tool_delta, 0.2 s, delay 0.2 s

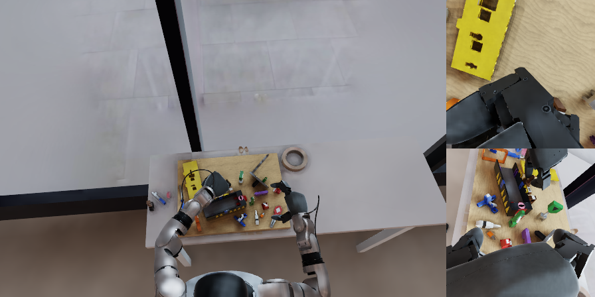R 152 1025 363, -76 59 27, -1 -43 90, 95, tips -17 20 126, -20 128 124, -47 34 57. L -54 1098 431, -8 99 7, 83 3 56, 11, tips 22 69 118, 27 87 123, 51 33 44. Camera 1173, -2 87 49, 100 2 0

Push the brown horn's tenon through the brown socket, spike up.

R500500500 L499502499499499500489t500500500i500500500
